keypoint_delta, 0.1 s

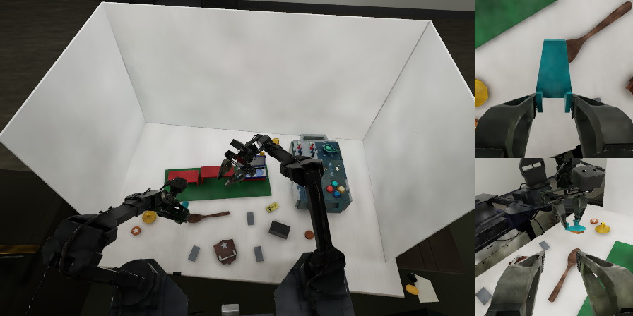R -47 873 507, -69 22 -69, -66 20 72, 41. L -220 950 389, 13 99 9, 90 -8 -42, 38. Camera 1059, 0 82 57, 100 -1 0

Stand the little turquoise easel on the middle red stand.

R513510518515484490512479475 L523483508485494545555489515
